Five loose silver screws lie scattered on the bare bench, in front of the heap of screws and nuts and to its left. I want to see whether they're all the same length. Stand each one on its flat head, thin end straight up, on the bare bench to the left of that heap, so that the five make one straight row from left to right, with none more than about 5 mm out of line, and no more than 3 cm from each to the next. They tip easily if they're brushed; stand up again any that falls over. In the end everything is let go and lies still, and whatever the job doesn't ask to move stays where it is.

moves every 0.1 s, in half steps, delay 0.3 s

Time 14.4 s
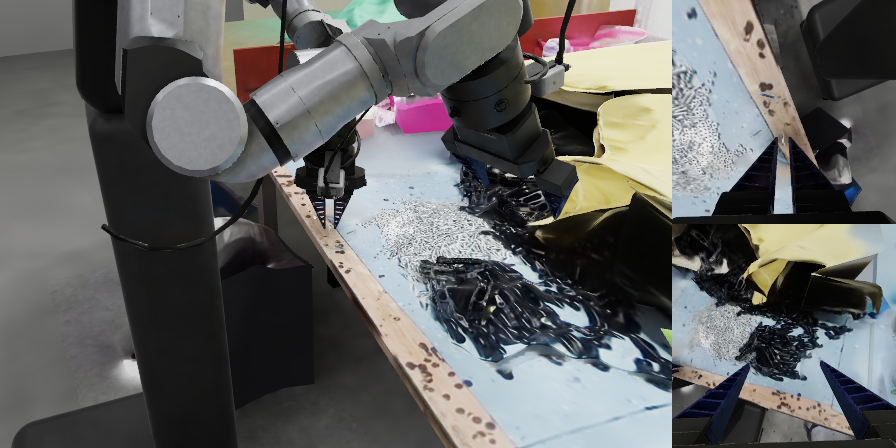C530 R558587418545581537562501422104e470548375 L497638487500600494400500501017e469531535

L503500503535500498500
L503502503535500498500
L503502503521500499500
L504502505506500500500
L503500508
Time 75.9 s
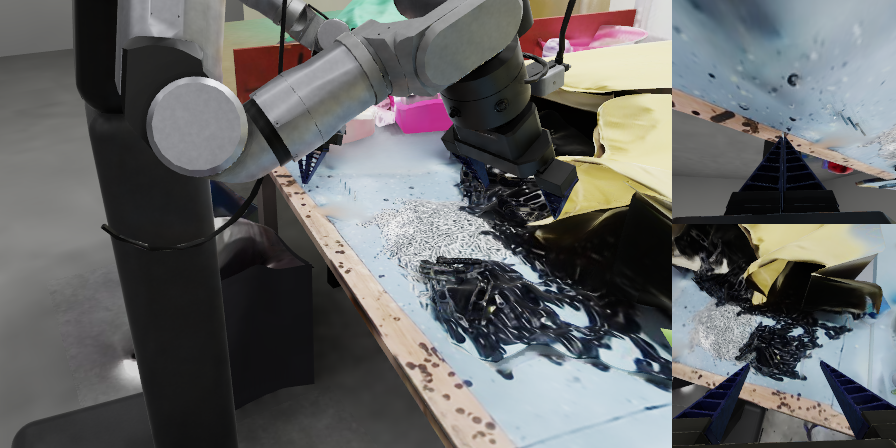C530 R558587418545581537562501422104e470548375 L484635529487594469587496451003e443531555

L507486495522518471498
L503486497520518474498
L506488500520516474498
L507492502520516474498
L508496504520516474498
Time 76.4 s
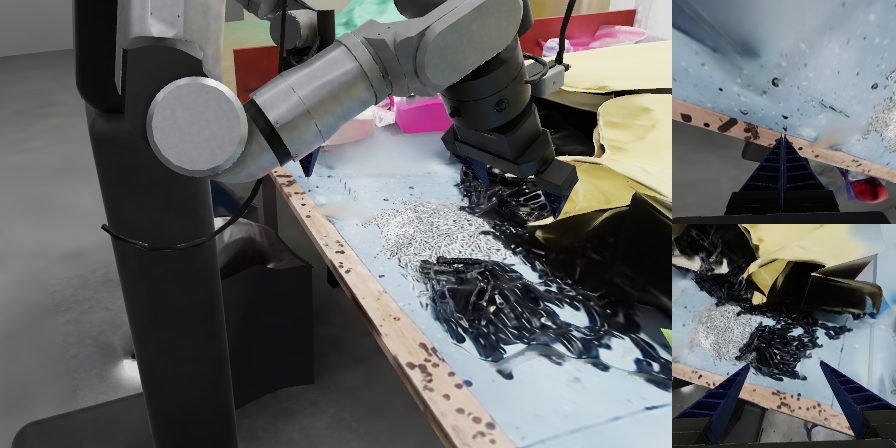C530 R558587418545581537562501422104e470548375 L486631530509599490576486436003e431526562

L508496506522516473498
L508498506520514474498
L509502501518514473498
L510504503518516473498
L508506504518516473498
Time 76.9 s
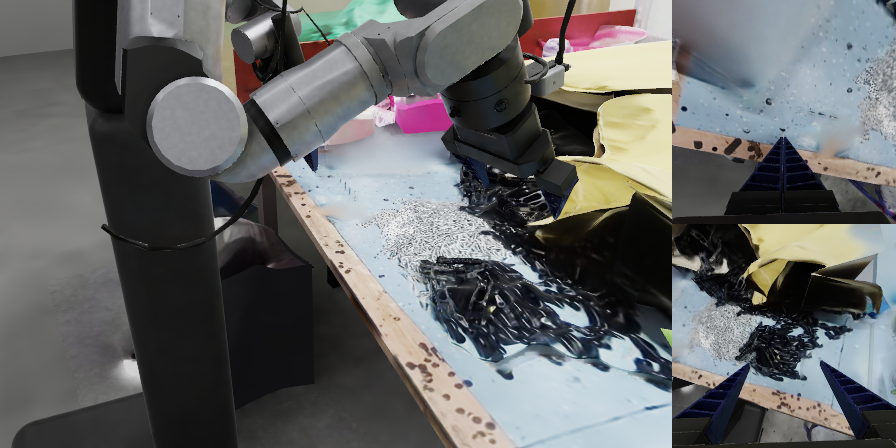C530 R558587418545581537562501422104e470548375 L490629534534594508562484423003e422527561

L509510507518514473498
L508512510518514473498
L508514510520516472498
L506516511520516474498
L504518511519514474498
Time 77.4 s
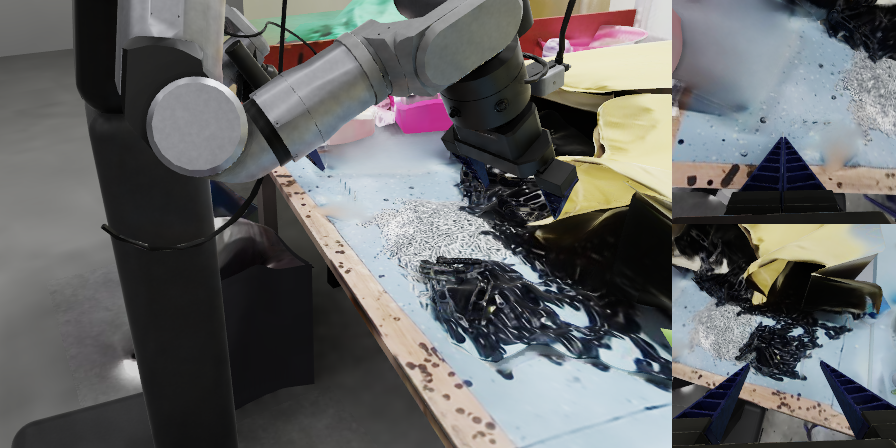C530 R558587418545581537562501422104e470548375 L494630535560578516545484412003e411532555

L505516513519512474498
L498516511512506487498
L497514510511506490498
L507506508513508483498
L500516506516508484498
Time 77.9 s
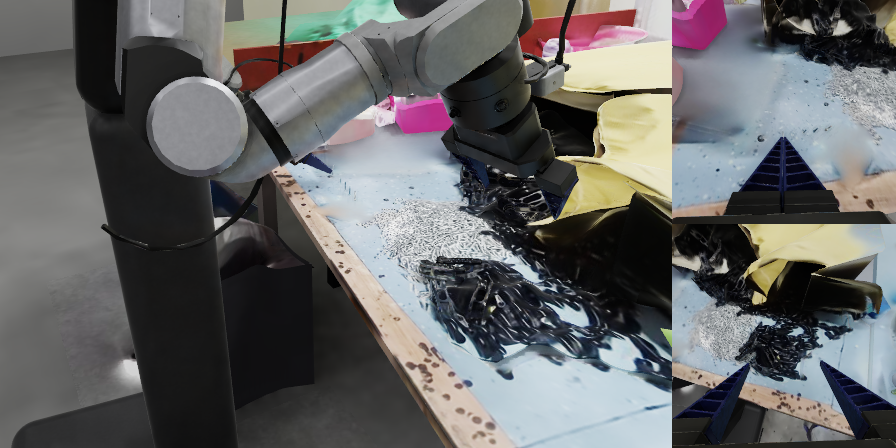C530 R558587418545581537562501422104e470548375 L497633537580557518528491404003e403540542

L502514506516510484498
L505514502516510484498e541520490
L503512503514508486498
L502508499507504495498
L499504503
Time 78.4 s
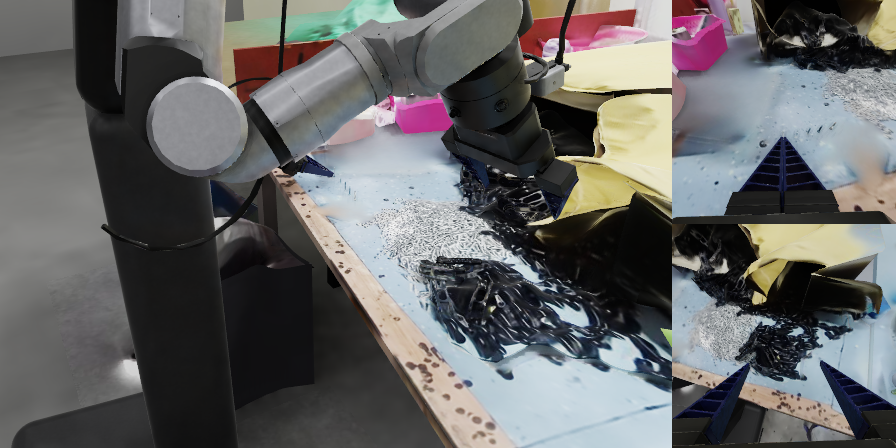C530 R558587418545581537562501422104e470548375 L499634538590541517519499402003e405544538

hold
hold
hold
L501502502
L501506502
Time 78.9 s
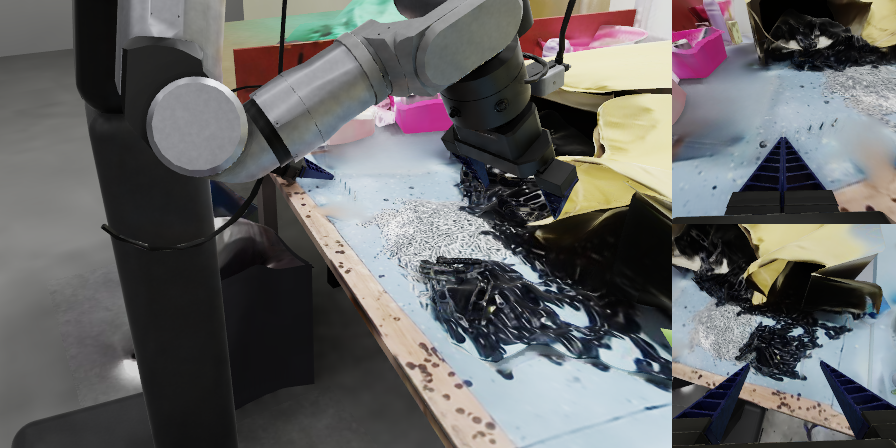C530 R558587418545581537562501422104e470548375 L499635538591539517517501402003e409546537

L500506500
L501506497
L501506496
L501504496
L499504496
hold
L501504497
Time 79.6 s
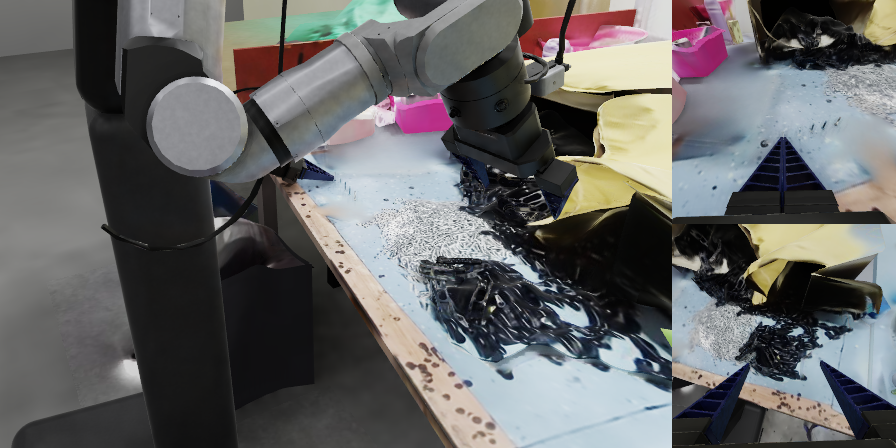C530 R558587418545581537562501422104e470548375 L499636538591539517518501402003e410546536

L501504497
L501504497
L501504496
L501504496
L501504496
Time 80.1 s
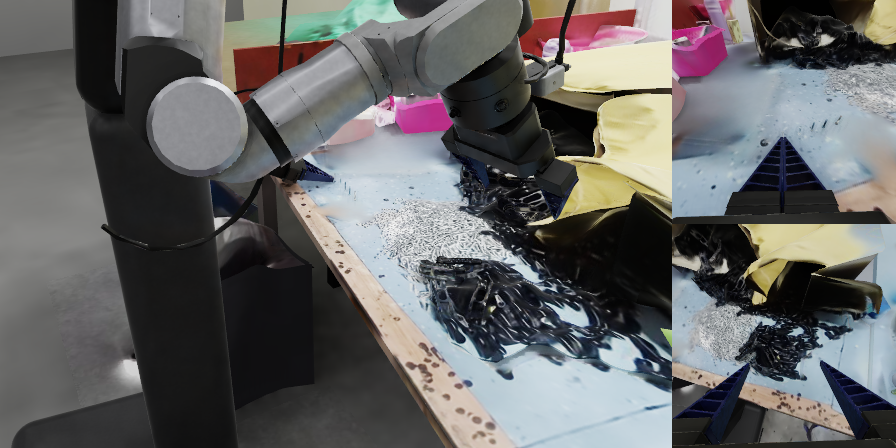C530 R558587418545581537562501422104e470548375 L499637538591538517518501402003e410546536

L500500500
hold
hold
hold
hold
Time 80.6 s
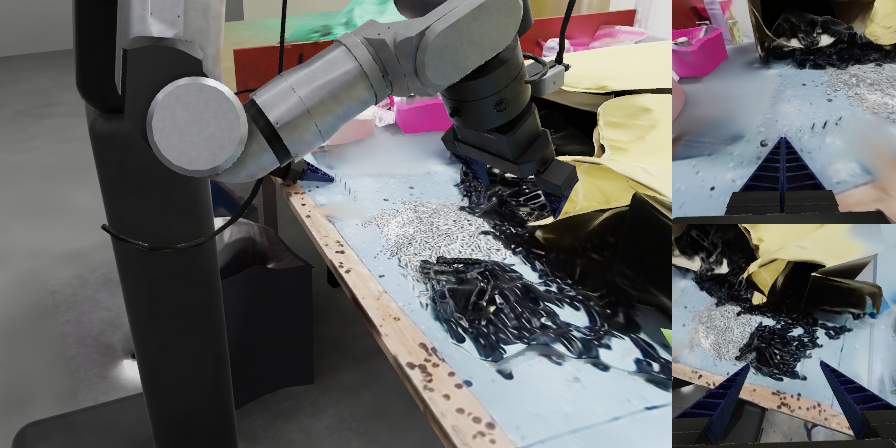C530 R558587418545581537562501422104e470548375 L499637538591538517518501402003e411547536

L500500500500500500514
L500500500500500500509
L500500500500500500506
hold
hold
hold
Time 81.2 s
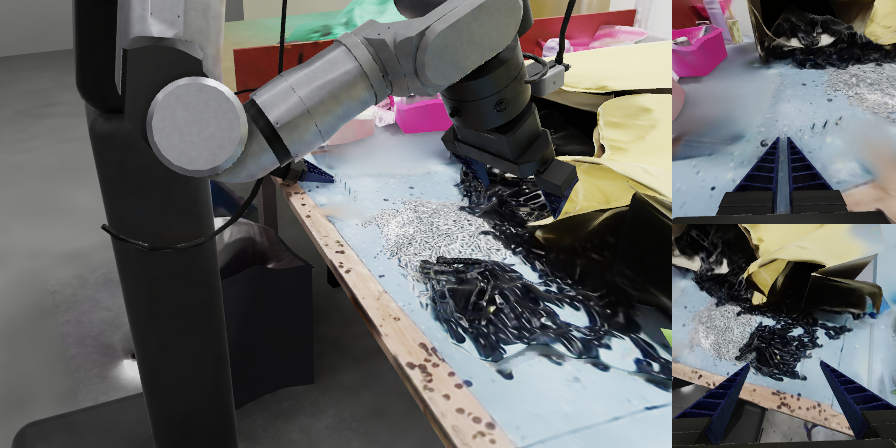C530 R558587418545581537562501422104e470548375 L499637538591538517518501402013e411546536

L495498498
L489496498
L482492498
L480486497
L475474494
L471464495
L466458495
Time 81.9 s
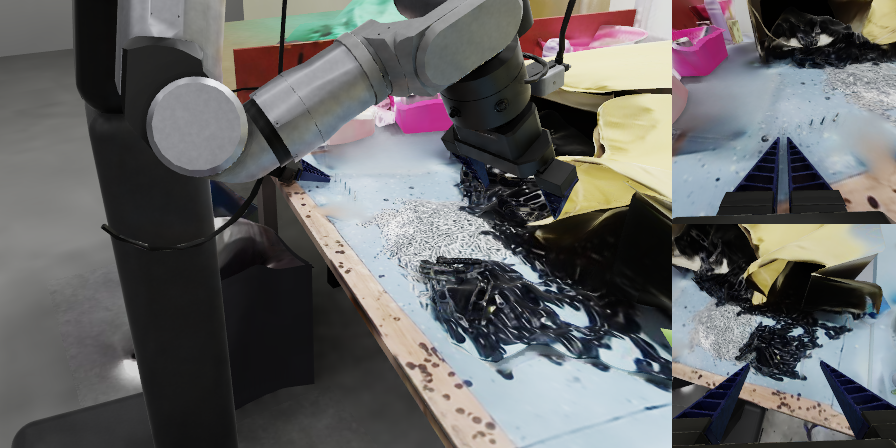C530 R558587418545581537562501422104e470548375 L496635537591539517517501402012e407545537

L464456494
L468460494
L475466494
L489480498
L498494501
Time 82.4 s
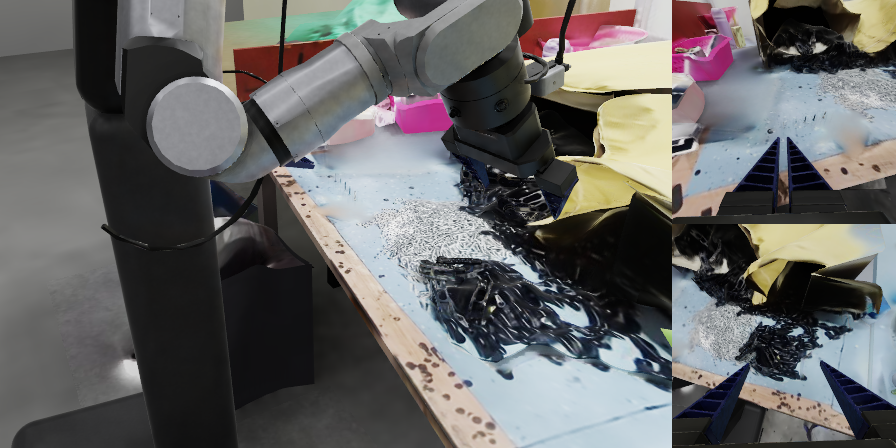C530 R558587418545581537562501422104e470548375 L487626536591539517517502402012e398539541

hold
hold
hold
hold
hold
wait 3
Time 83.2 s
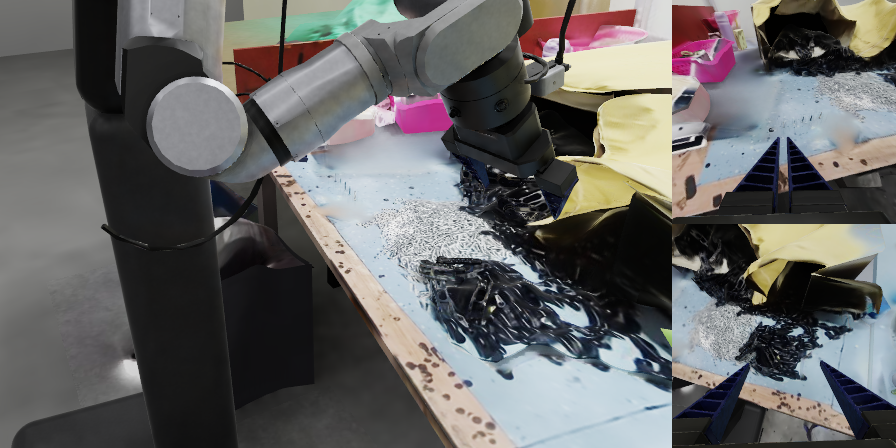C530 R558587418545581537562501422104e470548375 L485624536591539517518501402012e395536542

hold
hold
hold
hold
hold
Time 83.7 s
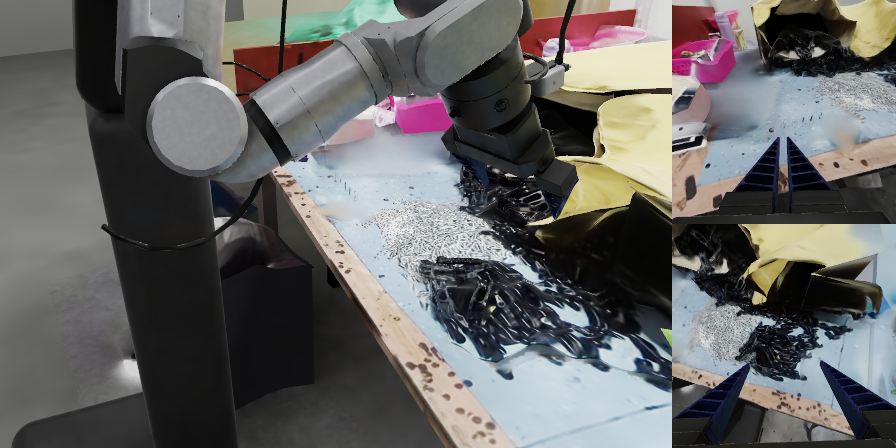C530 R558587418545581537562501422104e470548375 L485624536591539517518501402012e395536542

hold
hold
hold
hold
hold
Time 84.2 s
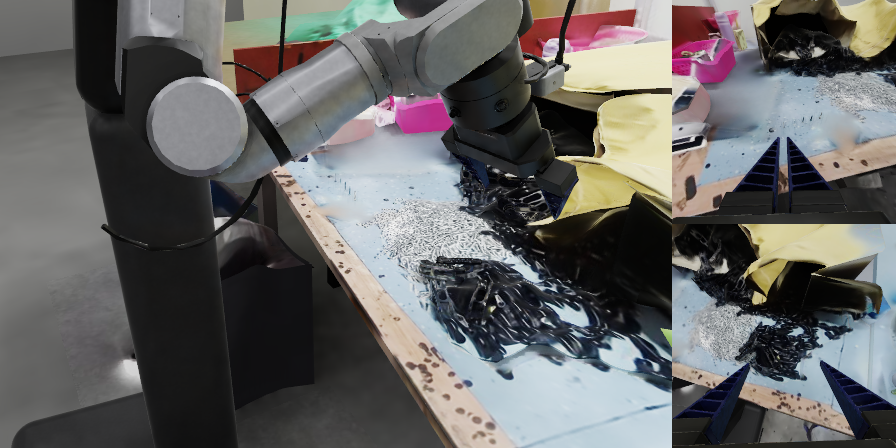C530 R558587418545581537562501422104e470548375 L485624536591538517518501402012e395536542

done
